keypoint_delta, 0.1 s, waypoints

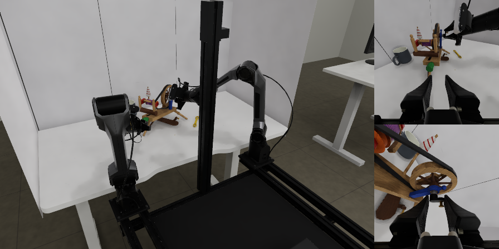R -58 545 1247, -50 33 80, 28 -82 50, 32. L -201 579 1010, 31 38 87, 94 1 -34, 29. Camera 705, 0 50 87, 100 0 0

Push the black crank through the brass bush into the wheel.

R494500504504492505498510494 L500499501505502497496501501
